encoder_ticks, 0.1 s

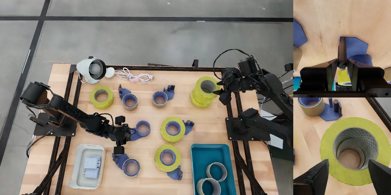R joints -58 44 43 -56 -19 -28, 145 -311 188, 27 54 -80, 89 -45 0, 48. L joints -16 92 36 0 -11 -17, -73 116 43, 2 -57 -82, 100 4 -1, 19. Camera -305 20 1040, 42 1 -91, 2 -100 0
1384,2553,2534,1409,1833,1735,48,1865,3099,2463,2048,1927,1856,19

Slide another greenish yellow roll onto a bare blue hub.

1355,2606,2549,1452,1860,1780,47,1865,3099,2463,2048,1927,1856,0
